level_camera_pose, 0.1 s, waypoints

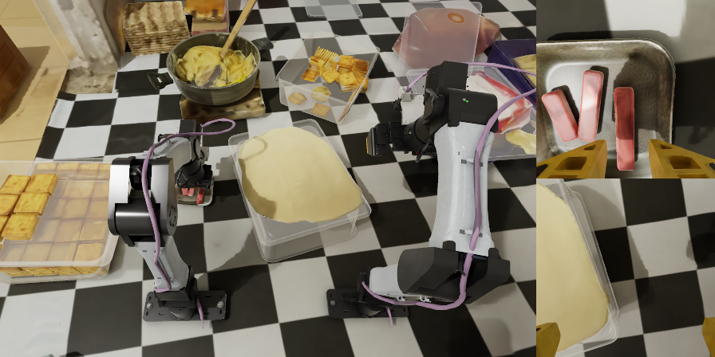R 302 535 452, -1 89 46, 100 -1 3, 94. L -194 791 507, 0 98 19, 100 0 -1, 27. Camera 842, 1 83 56, 100 -2 0
R576634363499589546600499503094 L452698377500598519600500499027

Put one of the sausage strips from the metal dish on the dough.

L452698376501598518600500499027
